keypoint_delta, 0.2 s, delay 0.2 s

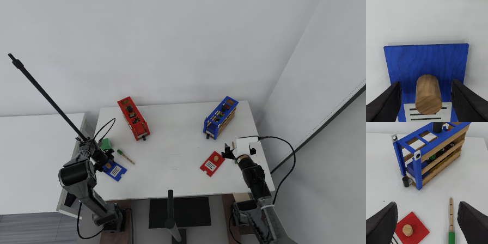R 215 807 410, -10 57 82, 99 0 12, 60. L -426 1008 396, 7 100 -4, 53 -1 85, 49. Camera 1032, -2 83 56, 100 2 0

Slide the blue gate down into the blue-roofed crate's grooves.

R500500500504499501495500500 L500500500474500459526499542
